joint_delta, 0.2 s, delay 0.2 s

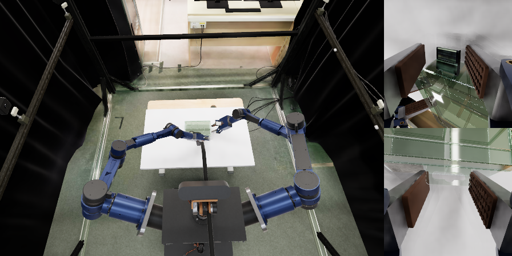R joints -17 68 -50 -52 -39 105, 600 -141 33, 15 54 -83, 99 -1 17, 39. L joints 18 87 -45 74 -25 -34, 513 -81 30, 25 -57 -78, 20 82 -54, 40. Camera -144 39 1370, 49 -1 -87, -3 -100 0

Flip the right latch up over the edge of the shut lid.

R500502500502500500461 L493484457549503442499
